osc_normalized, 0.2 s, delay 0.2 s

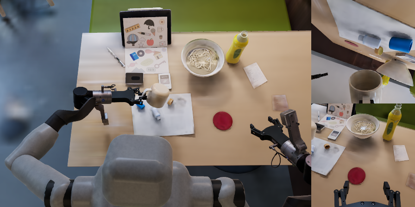R 262 -431 260, 75 31 -58, 38 -92 0, 71. L 415 16 156, 12 -97 -22, 89 20 -40, 15. Camera -49 -28 1262, 36 -1 -93, 0 -100 1

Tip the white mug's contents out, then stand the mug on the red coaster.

[0.000, 0.000, 0.000, 0.000, 0.000, 0.000, -1.00, -0.008, -0.055, -0.008, -0.023, 0.238, -0.001, 1.00]
